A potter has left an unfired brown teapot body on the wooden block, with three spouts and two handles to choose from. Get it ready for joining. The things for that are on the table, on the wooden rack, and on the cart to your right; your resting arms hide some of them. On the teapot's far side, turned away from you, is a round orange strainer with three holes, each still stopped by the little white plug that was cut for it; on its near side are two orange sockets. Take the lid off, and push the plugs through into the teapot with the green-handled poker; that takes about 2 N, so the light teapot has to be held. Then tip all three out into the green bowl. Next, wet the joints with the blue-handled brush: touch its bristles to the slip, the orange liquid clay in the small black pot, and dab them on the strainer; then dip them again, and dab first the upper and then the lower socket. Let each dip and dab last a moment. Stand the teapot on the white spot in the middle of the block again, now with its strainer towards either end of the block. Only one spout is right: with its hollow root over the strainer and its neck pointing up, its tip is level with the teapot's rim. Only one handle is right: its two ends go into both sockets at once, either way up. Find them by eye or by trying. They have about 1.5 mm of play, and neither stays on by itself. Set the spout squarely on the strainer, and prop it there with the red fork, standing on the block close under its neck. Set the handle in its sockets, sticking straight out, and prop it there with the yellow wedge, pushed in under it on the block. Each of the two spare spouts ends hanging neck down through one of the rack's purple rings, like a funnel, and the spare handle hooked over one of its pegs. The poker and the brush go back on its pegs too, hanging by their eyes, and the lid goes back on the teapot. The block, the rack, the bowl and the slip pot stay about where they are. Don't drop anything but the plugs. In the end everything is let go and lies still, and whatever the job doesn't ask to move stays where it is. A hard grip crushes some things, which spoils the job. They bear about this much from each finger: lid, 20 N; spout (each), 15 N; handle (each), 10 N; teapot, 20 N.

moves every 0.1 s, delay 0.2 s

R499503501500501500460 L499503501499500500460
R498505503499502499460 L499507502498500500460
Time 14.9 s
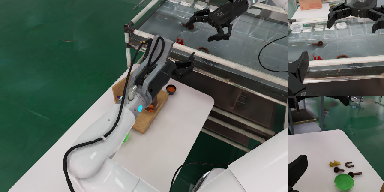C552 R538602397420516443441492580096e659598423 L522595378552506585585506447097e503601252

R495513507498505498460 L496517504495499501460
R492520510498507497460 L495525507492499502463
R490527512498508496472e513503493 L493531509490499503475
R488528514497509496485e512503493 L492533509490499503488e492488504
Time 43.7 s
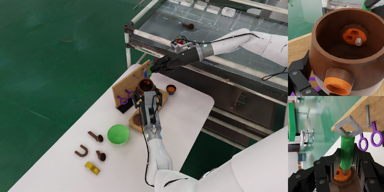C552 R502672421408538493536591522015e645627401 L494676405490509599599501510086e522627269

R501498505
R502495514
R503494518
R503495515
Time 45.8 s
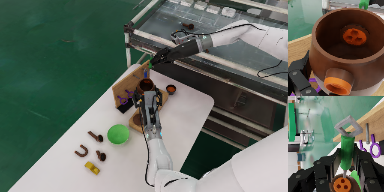C552 R503668431408538493536590523015e642623406 L494676405490508599599500511086e523628269

R506514500513500500490 L485511486502491488500
R507515500516499500490 L481512484503489486500
R507517499518499499490 L479514481503489485500
R507516500518499499490 L479514480503489484500
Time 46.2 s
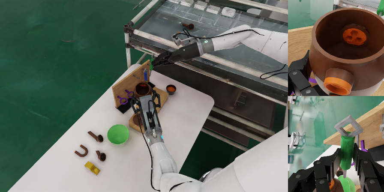C552 R505672432408539499536585538015e645626402 L488679401480508598597485521086e527630268

R507516498518498499490 L476514478503488485500
R507517498518499499490 L476515478504488484500
R506516499518499499490 L476516477504489484500
R506515499517499499490 L475517476503489485500
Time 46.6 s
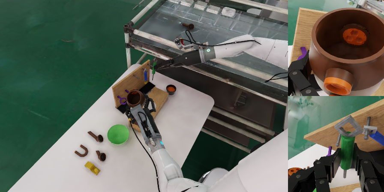C552 R508679433409540508536571561015e649629395 L479685392467509594586462534086e532632267

R504509500509500499490 L485510484502493491500
R504510501509501498490 L486511484502493491500
R504511503516500498490 L480514480503491487500
R503510499511499498490 L483513483502493491500
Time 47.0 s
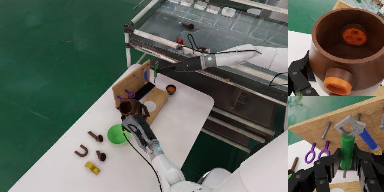C552 R511684434410540515537556574015e651632389 L471691384457512589572446542086e535633266

R503511500509500498490e502501495 L484511483502494492500
R504512506516500496490 L479514479503492488500
R506518506516501495490 L478515478502492489500
R504517506517501494490 L482514480501493491500
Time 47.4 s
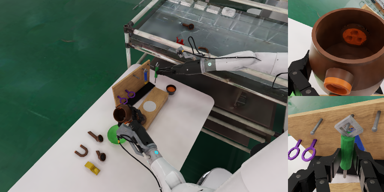C552 R512688435411539522538539584015e651633385 L464696378450516585558433546086e536633265

R503516507516502494490 L488509486501495494500
R502514507515503494490 L493506490501497497500
R501508504509502496490 L496504495
R499506502506501497490 L499502499
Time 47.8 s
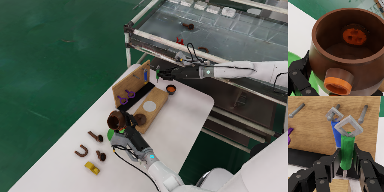C552 R514694439415541534542514590015e649636377 L457701371445520581546426549086e536633264

R500507506508501496490e491503489 Le496498498
R500506504505501497490 Le496498497
R497502503502501499490 L498500497
R496501504502501499490 L498500497
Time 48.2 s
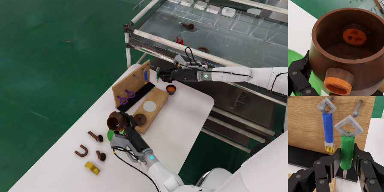C552 R515698442418542540544502590015e644638371 L457702371445520581545425549086e535633265

R495501505
R495501504e497499507
R495501504
R495500506
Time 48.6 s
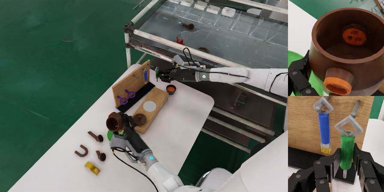C552 R513699443419542541546500589015e642639370 L457701370445520581545426549086e535633265

R496499504
R498498502
R500499500
hold
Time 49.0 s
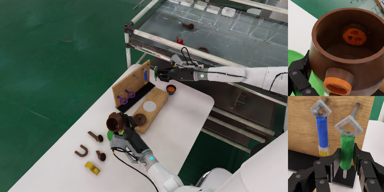C552 R512699445419542541545499589015e640638373 L457702370445520581545426549086e535633265

hold
R498500502 L500500501509497486500
R496500504 L500500501518493473500
R493500508 L499501499520492469500
R491500510 L500502499519493471500
R493500507 L500501499511496483500
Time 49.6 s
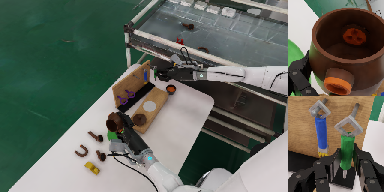C552 R511699446419542541545499589015e640638374 L457702370445521581520409537086e534632264

R494500506 L500501500510496486500
R494501505 L500501499512495483500
R494500507 L500502500511496484500
R495500506 L500500501509497487500
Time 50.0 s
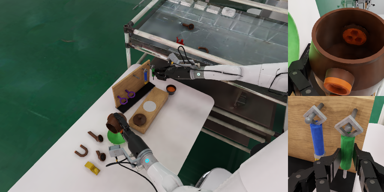C552 R508700449419542541545499589015e637637378 L458703370445521581489402518086e533632264

R496501505 L500501500508496487500
R495502505 L501501500510496484500
R497501504 L501503498507497489500
R499500503 L500502498508497489500
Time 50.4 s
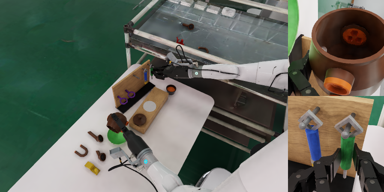C552 R506700451419542541545500589015e635636381 L459703371445521581467406502086e533632264

R500502501 L500501500512495483500
L501501501512495482500
L501501501513495481500
R500499501501500500514 L500502499512495481500
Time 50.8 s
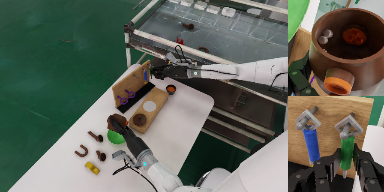C552 R506701451419542541545499589015e635636383 L459703371445521581448416486086e532632265

R500499500501500500514 L499501499512495482500
R499500500500500500511 L500501500513496481500
L500502500512496482500
L500500500512495482500
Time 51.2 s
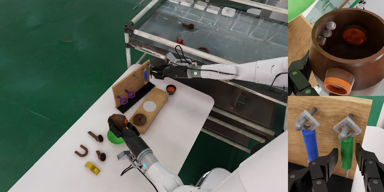C552 R506701452419541542545499589026e635636383 L460703372445522581428438468086e532632265

L501501500513495481500
L501503499512495481500
L500502499512495482500
L500501500507497490500
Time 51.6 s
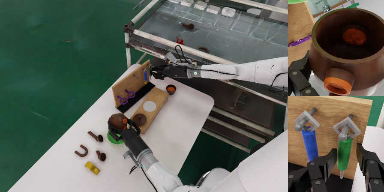C552 R505701452419541542545499589027e634636383 L461703372445522581418468453086e531631265

hold
hold
hold
hold
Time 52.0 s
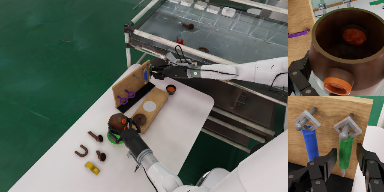C552 R505701452419541542545499589027e635636383 L461703373445522581416482448086e531631265

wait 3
R503499498 L500500500489504515500
R505497497 L500500500479508531500
R511495494 L501501499476510534500
R515493492 L502501499476509535500
R516494489 L501500500476509535500
R514495486501499500500 L502502500476509534500
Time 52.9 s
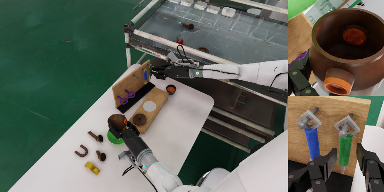C552 R508699450419541542545499589027e637637380 L459703372445521581430435470086e532632265

R507497482500497500500 L502501500477509532500
R502499482500497500500 L502501500479508529500
R500499487 L502501499486506520500
R496500491500498499500 L501501499489504516500
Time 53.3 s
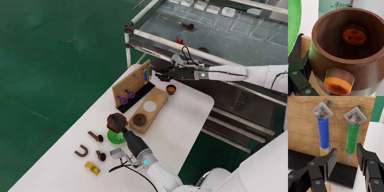C552 R512697444418541540543499590027e642638374 L458703371445521581472404506086e533632265

R492498495500497499500 L500501499488504517500
R491497498e497499508 L502501501490504513500
R493498498 L503501500492504511500
R495500498502498499500 L501501499492503512500e505502499
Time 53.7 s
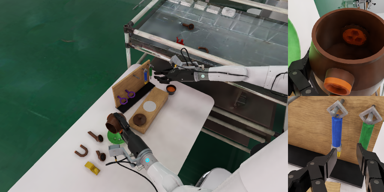C552 R510697440417542537540500591027e642638374 L457703370445521581499403524086e533632265

R496499499e499499505 L500501499494502508500
R496499501 L503502501488505517500
R495499501 L502501500478508531500
R496499500 L501501500476509535500
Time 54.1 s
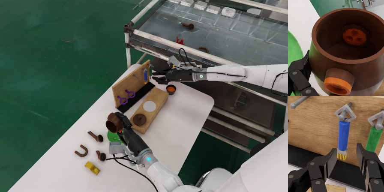C552 R508697439417542535539499592027e641638375 L457702370445521581513406533086e534633264

Re501499505 L502500501476509534500
Re503499506 L501501500486505519500
R501499502503498499500 L502500500498501503500
R501499502 L501501498
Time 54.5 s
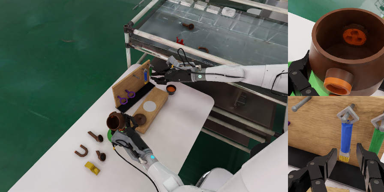C552 R506698438417543535539501592027e640638376 L456701370444520581559442556086e536633264

R501499503e500501498
R501499502e499501496
R500501498
R500501498
